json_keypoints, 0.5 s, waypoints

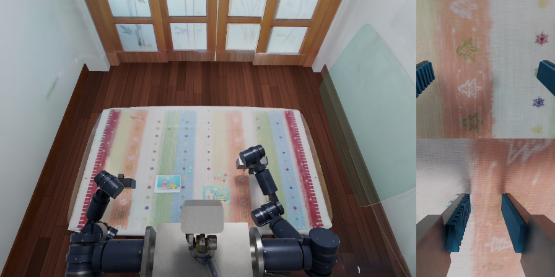R 520 -259 34, 16 5 -99, -7 100 4, 28. L 383 415 107, 26 -2 -97, -3 -100 2, 92. Camera -124 -4 1357, 55 -2 -84, -1 -100 1
{"right": {"points": [500.3, -264.9, 151.9, 521.4, -283.0, 32.7, 518.0, -234.9, 34.6]}, "left": {"points": [352.1, 418.3, 222.8, 381.2, 359.5, 107.9, 384.9, 471.2, 106.0]}}

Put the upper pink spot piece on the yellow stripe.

{"right": {"points": [468.1, -328.5, 139.9, 466.5, -352.4, 19.8, 471.0, -304.3, 19.9]}, "left": {"points": [351.9, 418.5, 222.8, 381.1, 359.6, 107.9, 384.8, 471.2, 105.9]}}
